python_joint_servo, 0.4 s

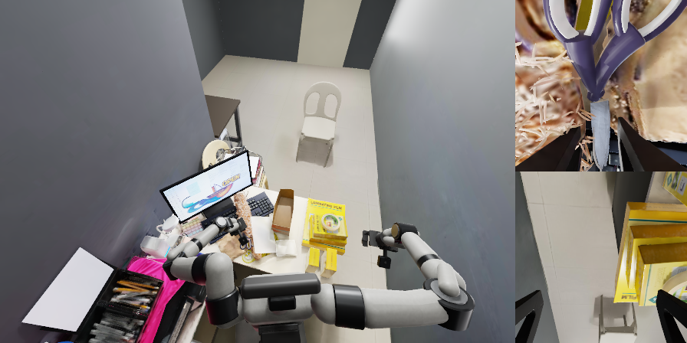R joints -100 92 -115 -92 -79 -46 -1, 214 -483 271, 20 -6 -98, 28 96 0, 89. L joints -28 46 -52 -94 -63 -24 -49, 430 137 47, 18 -15 -97, -37 90 -21, 26. Camera -98 47 1231, 63 -3 -77, -8 -100 -2
right.servo_j([-1.751, 1.598, -2.003, -1.600, -1.377, -0.801, -0.020])
right.gripper.move(0.089)
left.servo_j([-0.489, 0.802, -0.909, -1.641, -1.091, -0.426, -0.852])
left.gripper.move(0.026)

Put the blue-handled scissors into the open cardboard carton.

right.gripper.move(0.090)
left.servo_j([-0.469, 0.745, -0.899, -1.572, -1.127, -0.439, -0.836])
left.gripper.move(0.000)
